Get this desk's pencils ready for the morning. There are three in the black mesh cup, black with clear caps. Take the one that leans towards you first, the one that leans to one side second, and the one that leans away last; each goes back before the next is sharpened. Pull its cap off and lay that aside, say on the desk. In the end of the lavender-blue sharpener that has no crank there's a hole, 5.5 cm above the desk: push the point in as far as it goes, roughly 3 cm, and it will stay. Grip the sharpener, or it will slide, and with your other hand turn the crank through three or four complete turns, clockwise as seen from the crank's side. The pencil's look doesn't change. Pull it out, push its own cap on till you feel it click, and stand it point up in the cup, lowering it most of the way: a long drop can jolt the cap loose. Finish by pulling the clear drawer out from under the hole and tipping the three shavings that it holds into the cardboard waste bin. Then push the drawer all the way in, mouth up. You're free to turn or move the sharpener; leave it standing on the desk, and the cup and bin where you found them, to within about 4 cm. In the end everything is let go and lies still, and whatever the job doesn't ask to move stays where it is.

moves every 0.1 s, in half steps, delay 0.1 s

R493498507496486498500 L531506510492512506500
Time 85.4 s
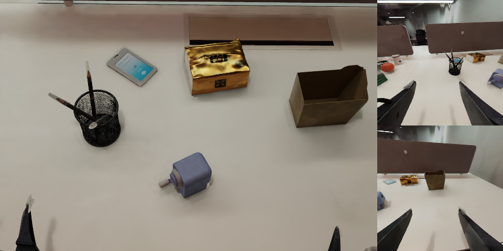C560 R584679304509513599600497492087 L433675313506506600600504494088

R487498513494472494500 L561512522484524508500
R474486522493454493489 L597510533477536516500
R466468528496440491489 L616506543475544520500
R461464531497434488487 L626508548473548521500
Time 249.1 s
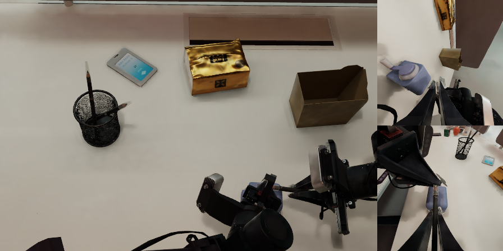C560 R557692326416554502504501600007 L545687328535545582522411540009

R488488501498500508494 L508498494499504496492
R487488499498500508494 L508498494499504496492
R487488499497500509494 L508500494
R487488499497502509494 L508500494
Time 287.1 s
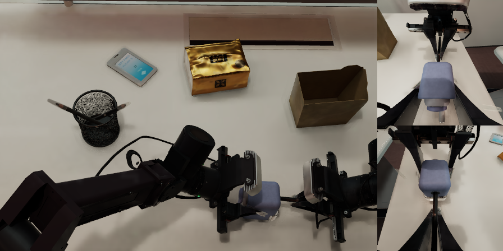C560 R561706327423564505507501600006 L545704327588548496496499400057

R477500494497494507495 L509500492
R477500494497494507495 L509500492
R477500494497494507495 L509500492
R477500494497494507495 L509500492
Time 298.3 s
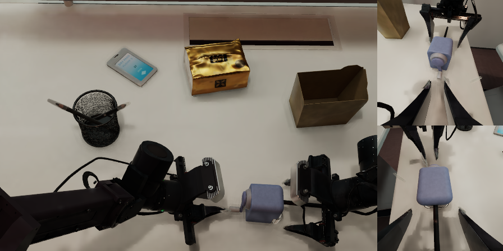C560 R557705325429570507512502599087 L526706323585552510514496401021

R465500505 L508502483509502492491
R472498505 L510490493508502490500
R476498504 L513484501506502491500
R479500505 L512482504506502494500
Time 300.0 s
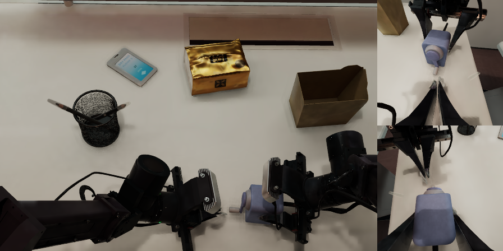C560 R546705325431572507513503599057 L525709321585551511515497401005

R495500503501500502489 L511482502506504494500
R495500503 L511482502506504494500
R498498504 L511484502506504494500
R497498502 L511484502506504494500
R497500502 L511482502506504494500
R497500502 L511484502506504494500
R497500502 L511484502506504494500
R497498502 L511484502506504494500
R497500502 L511484502506504494500
R497498502 L511484502506504494500
R497498502 L510486500506502494500
R497498502 L506490498504502495500
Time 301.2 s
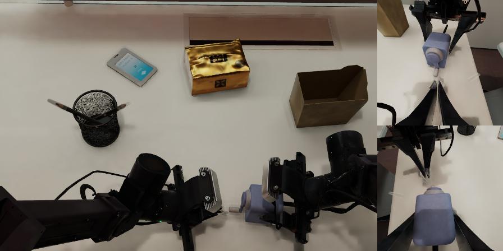C560 R546705325431572507513503599058 L526708321586550512515498401005

R497500502 L503494498
hold
hold
hold
R498500501 L511504481502504499500
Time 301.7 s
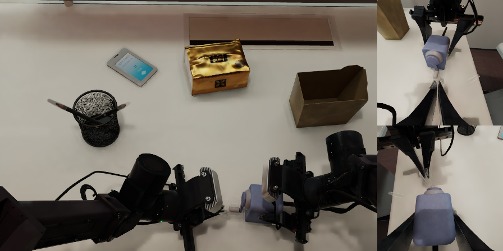C560 R546705326431572507513503599058 L527707321587549512514499401005

R500500500 L520512462502508499500
L534512468500506500500
L540510488
L529518529
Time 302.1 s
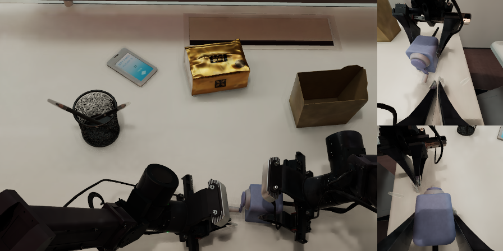C560 R546705326431572507513503599058 L531709315587548507509499400005

L514530556
L503526575
L501512577
L505494572
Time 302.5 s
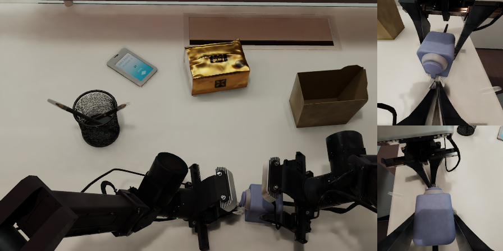C560 R546705326430571507513503599058 L534712326587548509511499401005

L504492563
L500478546
L495464535
L499446513
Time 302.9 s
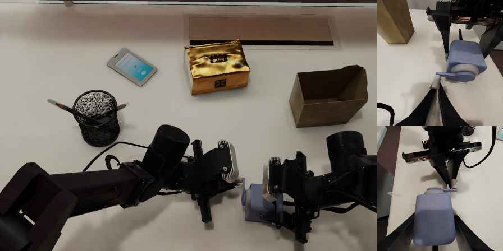C560 R546705326430571508513502599058 L535710337587548509511499401005

L499428506
L498422487
L498428468
L497452442
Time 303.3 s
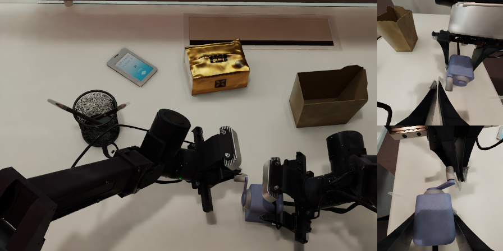C560 R546705326430571507513503599058 L535697336587548509510499401005

L494476427
L495490453
L496498459
L494504451
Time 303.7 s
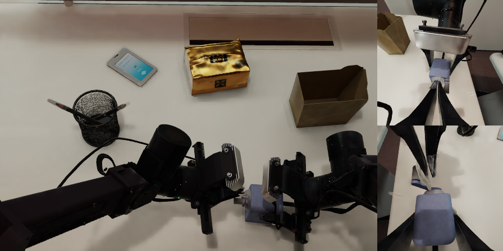C560 R546705325430571507513503599058 L534693325587549507509498400005

L498502458
L502516467
L497538473
L497556481
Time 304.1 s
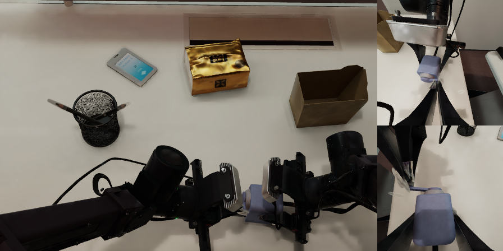C560 R546705325430571507513503599058 L534696316587548507509499400005

L501552497
L500546510
L500528510
L500520517
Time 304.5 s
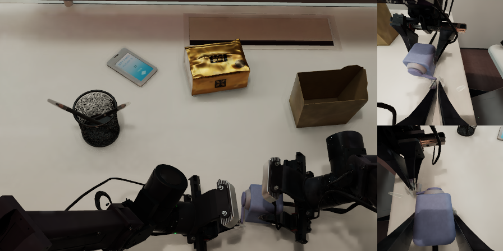C560 R546705325430571507513503599058 L533706314587548507509499400005

L500518522
L501518523
L501512519
L501510516
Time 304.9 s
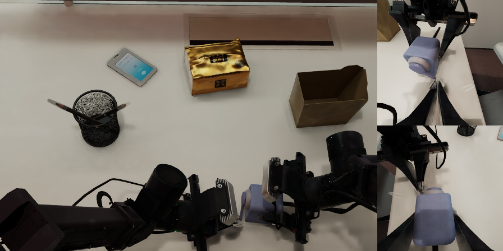C560 R546705325430571507513503599058 L533709316587549508511498401005

L501510516
L502510513
L502510513
L501506509
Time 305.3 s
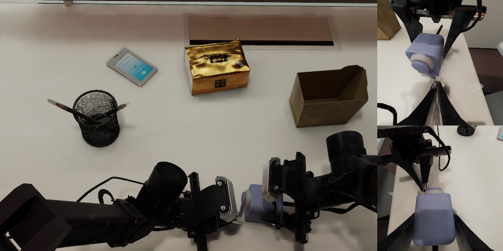C560 R546705325430571507513503599058 L534712318587549508511498401005

L500502507
L501498504
L501500504
L501500504
L501500504
L501498504
L501498504
hold
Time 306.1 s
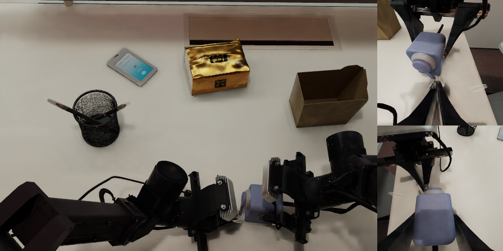C560 R546705325430571507513503599058 L534712319587548509510499401005

hold
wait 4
L501504531
L503506558
L502504574
